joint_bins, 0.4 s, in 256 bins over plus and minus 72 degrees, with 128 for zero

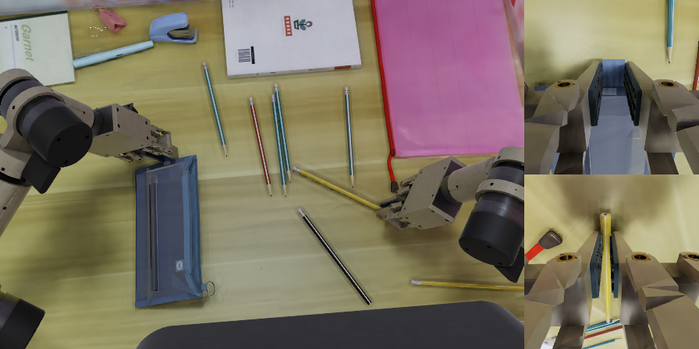R joints 137 -99 46 98 23 -110 -2, 342 -195 21, 15 25 -96, -85 53 1, 6. L joints 23 101 -53 -64 -39 94 -47, 458 155 42, 10 -40 -91, 0 -92 40, 17. Camera 99 27 901, 34 -3 -94, -8 -100 0

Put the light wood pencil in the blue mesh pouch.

132 126 130 131 130 120 130 0 128 128 128 128 128 128 128 0
